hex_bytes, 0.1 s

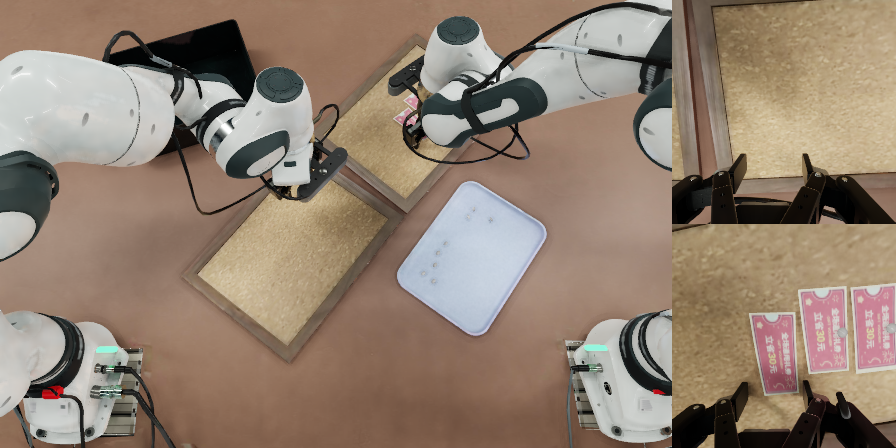R 193 1026 582, 0 100 0, 79 0 62, 65. L -95 973 443, -1 100 0, -66 -1 -75, 65. Camera 1038, -1 94 34, 100 1 0

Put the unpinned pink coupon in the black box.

80280280E80080080045E80080080080080080045C
